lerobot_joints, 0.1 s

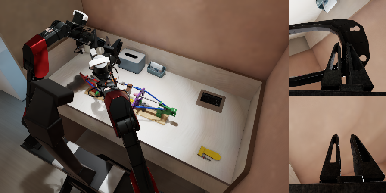R joints 56 130 -104 -48 -46 -108, 406 67 357, 95 12 30, -30 -1 95, 15. L joints -10 119 -123 47 -23 -136, 466 211 263, 68 -42 -60, 71 58 40, 6. Camera -192 -428 854, 57 35 -74, 52 -85 0
{"right_j1.pos": 55.6, "right_j2.pos": 129.8, "right_j3.pos": -104.3, "right_j4.pos": -47.7, "right_j5.pos": -46.1, "right_j6.pos": -108.3, "right_grip.pos": 15, "left_j1.pos": -9.7, "left_j2.pos": 119.4, "left_j3.pos": -123.5, "left_j4.pos": 46.8, "left_j5.pos": -23.1, "left_j6.pos": -135.9, "left_grip.pos": 6}

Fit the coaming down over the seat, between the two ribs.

{"right_j1.pos": 51.5, "right_j2.pos": 127.6, "right_j3.pos": -103.3, "right_j4.pos": -43.9, "right_j5.pos": -44.1, "right_j6.pos": -107.0, "right_grip.pos": 16, "left_j1.pos": -9.7, "left_j2.pos": 119.4, "left_j3.pos": -123.5, "left_j4.pos": 46.8, "left_j5.pos": -23.1, "left_j6.pos": -135.9, "left_grip.pos": 0}
